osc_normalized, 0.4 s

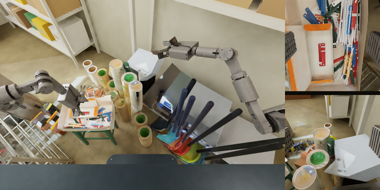R 666 -84 905, 62 69 -37, 75 -66 1, 81. L 454 343 633, 9 -16 -98, -100 2 -9, 79. Base. Camera 64 -1 1357, 56 0 -83, 0 -100 0

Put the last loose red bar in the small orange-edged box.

[0.000, 0.000, 0.000, 0.000, 0.000, 0.000, -1.00, 0.032, -0.016, 0.057, -0.013, -0.009, 0.012, -0.99, 0.000, 0.000, 0.000]
